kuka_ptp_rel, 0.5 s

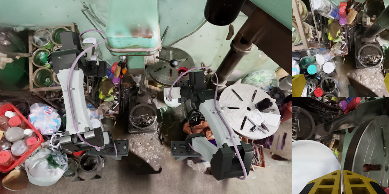R joints 9 59 45 -36 -22 -90, 268 -114 555, 52 47 -71, 76 12 64, 2. L joints 13 76 99 -82 6 12, 276 269 704, 51 2 -86, 1 -100 -2, 94. Camera -157 28 1288, 46 0 -89, 1 -100 1

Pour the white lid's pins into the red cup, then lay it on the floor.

R: PTP_REL {A1 5.35, A2 7.28, A3 -8.70, A4 10.17, A5 -0.58, A6 4.99}
R: GRIP(0.0)
